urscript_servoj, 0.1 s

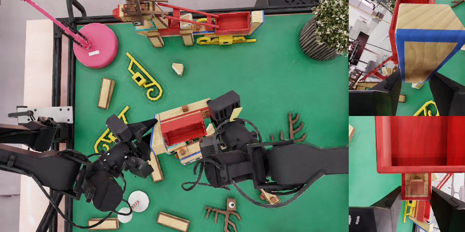R joints 8 101 78 -35 43 -27, 61 -26 195, 62 49 -61, 63 15 76, 31. L joints -20 78 43 -6 -55 21, 17 110 204, 62 -69 -37, -63 -16 -76, 31. Camera 13 -20 822, 5 13 -99, 0 -99 -13
servoj([0.1477, 1.7560, 1.3693, -0.6114, 0.7576, -0.4766]) # right
rq_move(154) # right
servoj([-0.3558, 1.3548, 0.7518, -0.0978, -0.9682, 0.3654]) # left
rq_move(154) # left

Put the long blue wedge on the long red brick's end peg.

servoj([0.1480, 1.7547, 1.3645, -0.5917, 0.7460, -0.4711]) # right
rq_move(203) # right
servoj([-0.3552, 1.3548, 0.7510, -0.0960, -0.9678, 0.3663]) # left
rq_move(203) # left
